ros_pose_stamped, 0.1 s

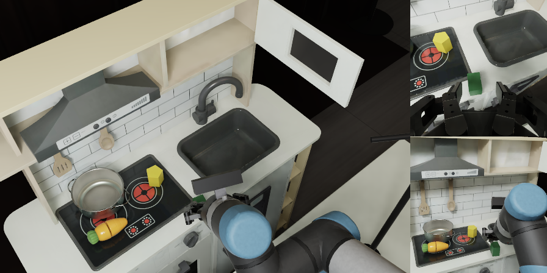R 295 61 84, 62 -24 -75, -36 -93 0, 50. Camera -91 380 914, 50 -40 -77, -62 -78 0
pose: {position: {x: 0.2951, y: 0.0611, z: 0.0837}, orientation: {x: 0.919, y: -0.171, z: 0.348, w: 0.067}}
gripper: {position: 0.0504}

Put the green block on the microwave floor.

pose: {position: {x: 0.3077, y: 0.0603, z: 0.0664}, orientation: {x: 0.941, y: -0.134, z: 0.306, w: 0.046}}
